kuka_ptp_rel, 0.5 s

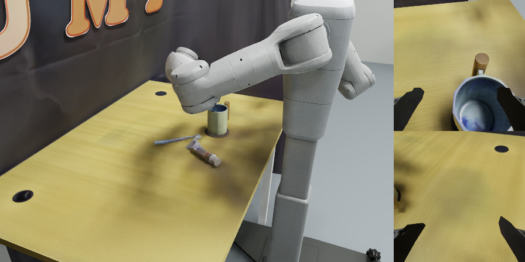R joints -125 -79 152 -121 1 29 82, 250 -393 163, 74 34 -58, 38 -92 -6, 82. L joints 24 -58 -5 -94 -41 28 -44, 359 -111 149, -13 -70 -70, -99 17 1, 81. Camera -93 1096 696, 34 -81 -48, -92 -39 0

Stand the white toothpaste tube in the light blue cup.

L: PTP_REL {A1 -1.84, A2 -1.48, A3 1.85, A4 -0.97, A5 1.67, A6 -0.48, A7 -0.11}
L: GRIP(82.1)
